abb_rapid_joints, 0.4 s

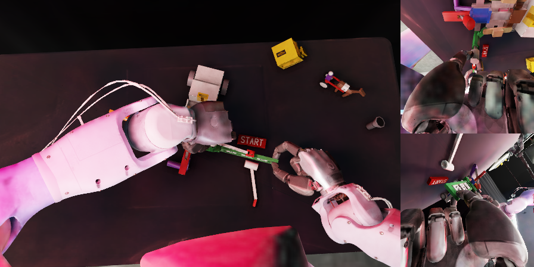R joints 24 -77 20 119 -87 -41 -10, 329 -168 95, 30 69 -66, -92 38 -2, 6, tips -46 -82 194, -43 -94 193, -28 -75 101, -8 -76 93, 11 -84 84. L joints 96 -33 -16 97 -118 11 19, 383 -23 157, 2 -2 -100, 40 -91 3, 17, tips -45 82 193, -44 108 192, -28 79 97, -7 80 91, 12 87 82. Camera 240 24 946, 20 -2 -98, -11 -99 0
T_ROB_R: MoveAbsJ [24.3,-77.4,20.3,118.9,-87.3,-41.3,-9.9], vmax, fine, tool0;
T_ROB_R: g_MoveTo 6.0;
T_ROB_R: Set_thumb [-45.7,-81.6,193.9];
T_ROB_R: Set_index [-43.1,-93.7,193.3];
T_ROB_R: Set_middle [-28.2,-74.6,100.9];
T_ROB_R: Set_ring [-8.3,-75.7,92.6];
T_ROB_R: Set_little [11.3,-83.9,83.7];
T_ROB_L: MoveAbsJ [96.1,-32.8,-16.2,97.4,-118.2,11.0,19.2], vmax, fine, tool0;
T_ROB_L: g_MoveTo 16.9;
T_ROB_L: Set_thumb [-45.4,82.3,193.0];
T_ROB_L: Set_index [-44.4,107.8,192.0];
T_ROB_L: Set_middle [-27.6,78.8,96.6];
T_ROB_L: Set_ring [-6.9,80.2,90.7];
T_ROB_L: Set_little [12.4,86.7,82.2];

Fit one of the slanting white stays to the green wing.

T_ROB_R: MoveAbsJ [24.1,-77.1,20.3,118.4,-86.9,-41.5,-9.1], vmax, fine, tool0;
T_ROB_R: g_MoveTo 19.7;
T_ROB_R: Set_thumb [-48.8,-75.9,196.8];
T_ROB_R: Set_index [-44.9,-98.8,196.0];
T_ROB_L: MoveAbsJ [96.0,-33.0,-16.1,97.5,-118.3,10.7,19.2], vmax, fine, tool0;
T_ROB_L: g_MoveTo 29.9;
T_ROB_L: Set_thumb [-47.8,77.6,194.9];
T_ROB_L: Set_index [-45.8,111.7,193.5];
T_ROB_L: Set_middle [-27.8,78.9,96.4];
T_ROB_L: Set_ring [-6.9,80.1,90.8];
